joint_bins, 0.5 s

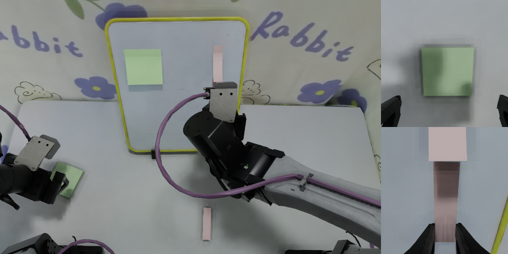R joints 53 93 53 1 44 30, 339 -47 174, 89 3 -46, 4 -100 1, 18. L joints 21 62 34 -51 10 39, 184 352 85, 24 -9 -97, -32 -95 0, 89. Camera 53 7 728, 38 1 -92, 2 -100 0

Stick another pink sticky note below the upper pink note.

128 128 128 128 127 128 0 128 128 128 128 128 128 255
